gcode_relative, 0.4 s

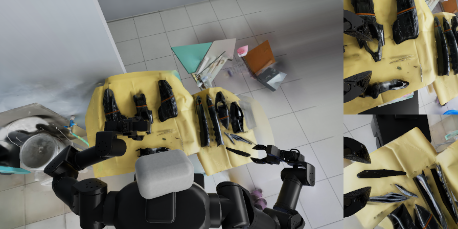R 261 -512 -8, 22 49 -84, 95 -30 7, 52. L 361 131 156, 21 -35 -91, -98 -2 -21, 66. Camera 69 -32 1204, 34 1 -94, 1 -100 0

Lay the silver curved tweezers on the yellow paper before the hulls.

T1 G91 G1 X-1.9 Y-1.5 Z12.4 A0.0 B0.0 C0.0 S52.4
T2 G91 G1 X-0.6 Y6.4 Z9.5 A0.0 B0.1 C-0.1 S66.1
